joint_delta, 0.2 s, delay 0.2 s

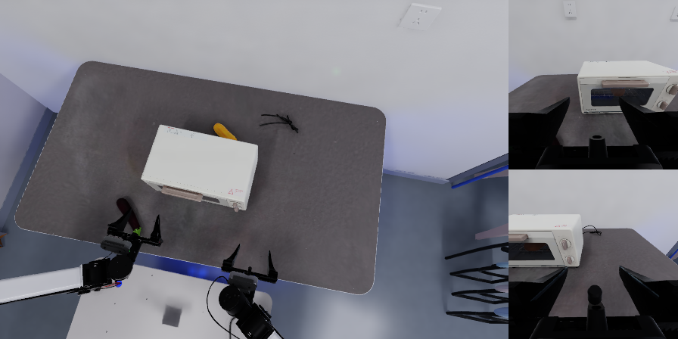R joints 56 20 21 -30 53 25, 212 -244 184, 94 -2 -34, -2 -100 -1, 93. L joints -64 61 25 16 -62 -17, 250 128 203, 98 -3 -18, -3 -100 -1, 93. Camera 180 -252 1177, 29 6 -96, 20 -98 0

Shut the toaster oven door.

done
